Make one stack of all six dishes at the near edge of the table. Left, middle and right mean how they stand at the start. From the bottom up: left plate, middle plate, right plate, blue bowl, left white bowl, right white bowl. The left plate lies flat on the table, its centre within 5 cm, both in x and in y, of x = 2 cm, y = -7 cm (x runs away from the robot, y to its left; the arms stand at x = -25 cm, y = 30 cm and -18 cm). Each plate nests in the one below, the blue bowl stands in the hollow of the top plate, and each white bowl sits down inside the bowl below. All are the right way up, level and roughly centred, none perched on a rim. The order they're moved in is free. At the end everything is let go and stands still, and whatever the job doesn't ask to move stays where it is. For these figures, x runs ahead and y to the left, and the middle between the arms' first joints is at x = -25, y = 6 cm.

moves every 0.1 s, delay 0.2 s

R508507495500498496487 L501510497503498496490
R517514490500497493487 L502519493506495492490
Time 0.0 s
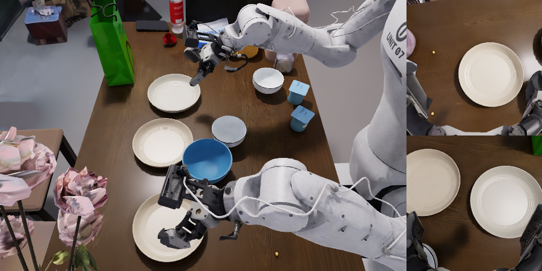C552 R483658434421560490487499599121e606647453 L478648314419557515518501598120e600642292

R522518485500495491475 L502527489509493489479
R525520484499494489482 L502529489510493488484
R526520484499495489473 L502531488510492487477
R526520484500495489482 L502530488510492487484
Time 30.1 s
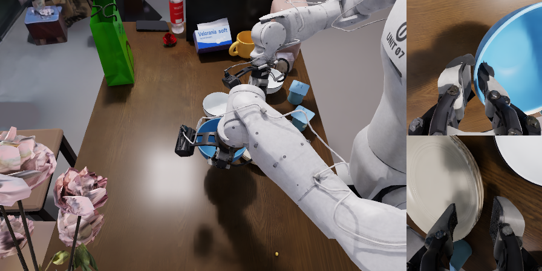C552 R539688421485585449471545584041e619630484 L508674363483597519519484597004e563613286

R500486517504494502500e494477517 L516497514500509500497e494492501
R505486525506490502500 L523498519500513500497e493490503
R504487532506488503500 L527497523499516501497
R504491533506487503500 L528497524499515500497
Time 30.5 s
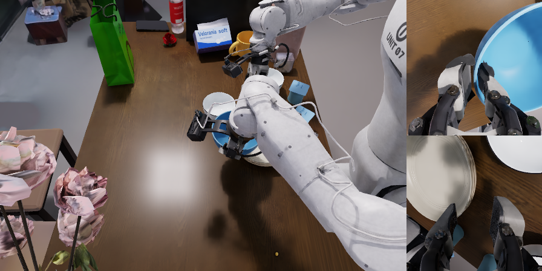C552 R539681429488587452463541583041e618622490 L516673370486597522535484592004e562611287

R505496535507487502495e499471515 L528498524500515500497
R505497535507487503495e499470515 L527499524500516500497
R505499537508487503495 L526508522500514500497
R505501535507487502500 L524515520500513500497e496498511
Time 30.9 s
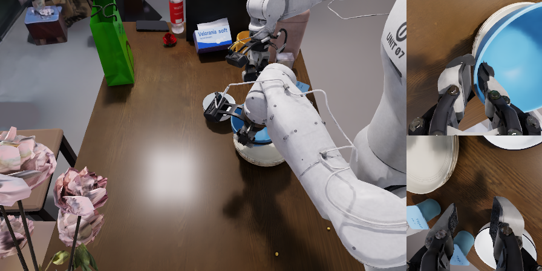C552 R541678442493590458445532577039e618612496 L527672379491597524554484583004e560610290

R506502535507487502500 L515526511500507500497e499502508
R505502536507488503500e502477508 L503532502
R506504535507488503500e502478507 L501529498
R506506536508487502500 L503522500
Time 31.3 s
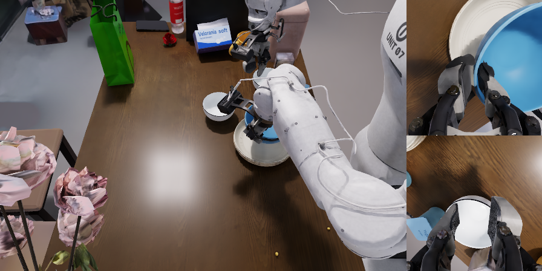C552 R544678456497594466429522567036e619604499 L534679385494596526565485574004e559610294

R506508531506489501494 L501511501500501499521
R505508526505490501494 L501504500500501499521
R504505515503495501500 L501501500500500500515
R502502504
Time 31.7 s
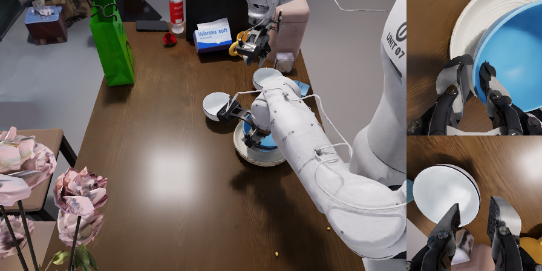C552 R546680469499597474417513554032e620599501 L535686385494597525566485574015e561613294

L499489500
L498476498
L490469505500498501500
L484469512501495502500
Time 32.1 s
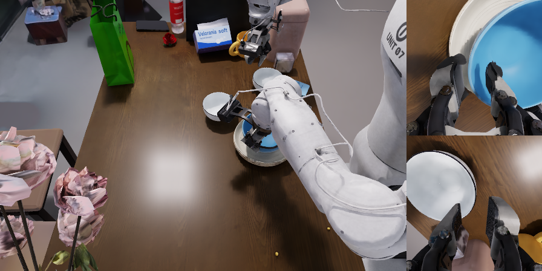C552 R547682472499597476416512552030e620597501 L535683385495597525565484574023e560612295

L489481511501497502500
L487490514501496502500
L482493521500493502500e492492522
L477492527501492503500e492492528
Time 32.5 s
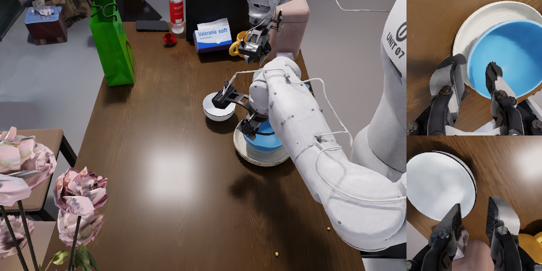C552 R547682471499597476416512552030e620597501 L530674388491596526562485577023e558608297

L475495526501492504500
L476500525501492503500
L476501526501492503500
L477505526500491503505
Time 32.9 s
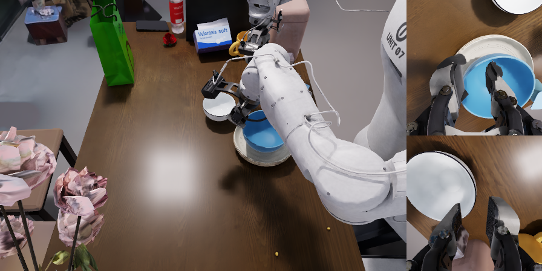C552 R547681471499597476416512552030e620597501 L522672399485595526554486583023e556606308

L479508525500492503505
L487506515501495502500
L490509511501496501500
Re498495501 L489511512500495501500
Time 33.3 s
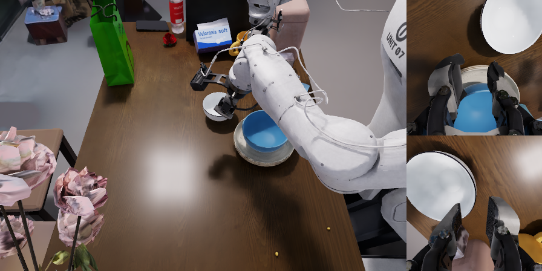C552 R547681471499597476416512552030e620597501 L513673409478594525545488588028e556607321

Re498495501 L491510513500496501500
L493508509
L494508506500498500500
L495507505500497500500
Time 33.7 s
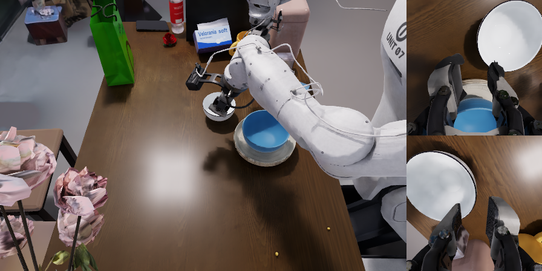C552 R546681472499597476416512552030e620596501 L509677413475594524541488591028e558607328

L497506505
L497505505500499501500
L497505504500499501500
L497506504500498500500
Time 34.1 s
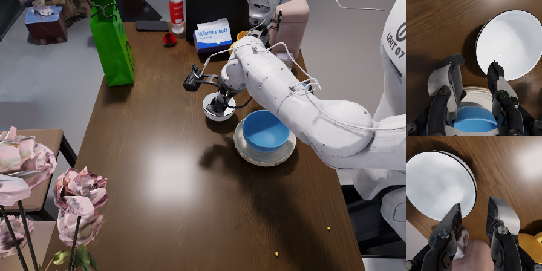C552 R547682471499597476416512552030e620596501 L507679416474594523538488592028e560608332

L497506504
L499503503
hold
hold
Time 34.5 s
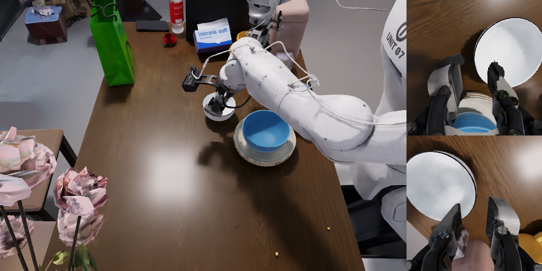C552 R547682471499597476416512552030e620596501 L505681417472593523537488592028e561608335

hold
R501511499 L501512502
R502522498 L500523503
R504529496 L501529502
R505529496 L501529502
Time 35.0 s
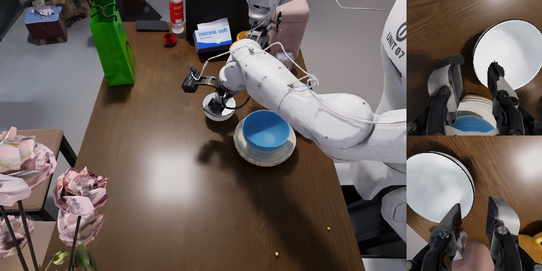C552 R546684472498597476415511552030e620597501 L505684418472593523537488592028e562608337

R504517497500500499470 L501517500500499500472
R503506499500500499470 L501506498500499500472
R500501500500500500483 L499501499500500500485
hold
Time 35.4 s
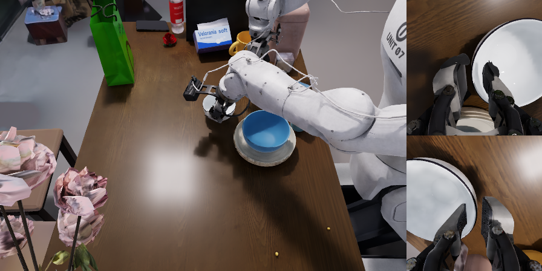C552 R548692470499597476415512552011e620603500 L506692419473593523536488592010e566610343

hold
hold
R500492500 L500492499
R499482501 L500485500
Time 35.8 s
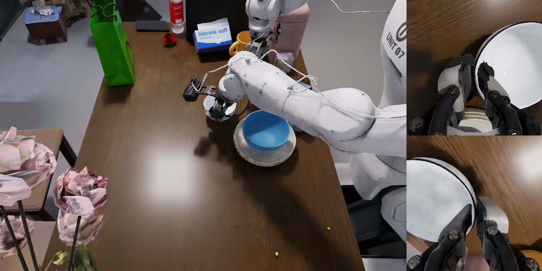C552 R548692470499597476415512552005e620602500 L505692419473593523536488592004e566610342

R498475502 L499483501
R498475501 L499486501
R498478500 L499489501
R498483501 L498491501
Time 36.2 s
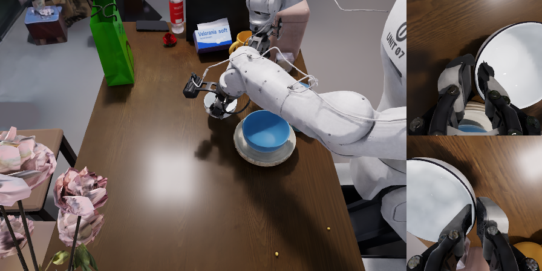C552 R548686470499597476416513552005e620598501 L506688419473593523536488592004e564609340

R498486501 L499493501
R499483500 L499488501
R498478500 L499482501
R498485501 L498486501
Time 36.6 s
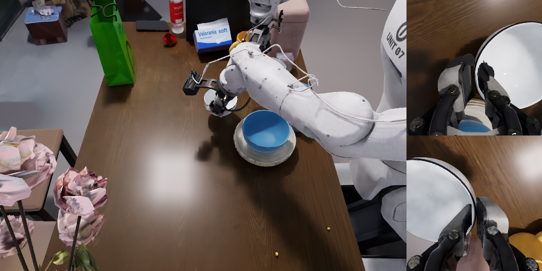C552 R547679470499597476416512552005e620594502 L506685418473593523536488592004e563609338

R498494501 L498494501
hold
hold
hold
